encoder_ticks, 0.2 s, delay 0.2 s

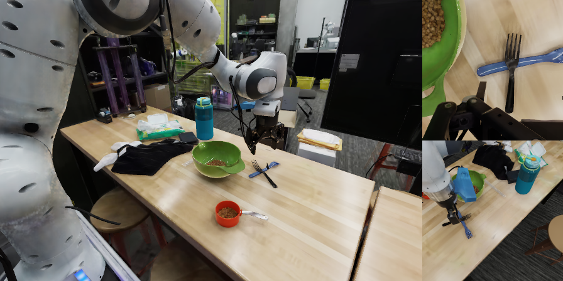R joints -15 26 -3 -103 2 130 102, 621 -203 97, 0 0 -100, 86 -52 0, 88. Camera -27 -459 497, 70 54 -46, 60 -80 -2
1877,2347,2010,880,2069,3523,3206,88

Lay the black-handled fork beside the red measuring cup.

1856,2359,2002,846,2075,3566,3171,36
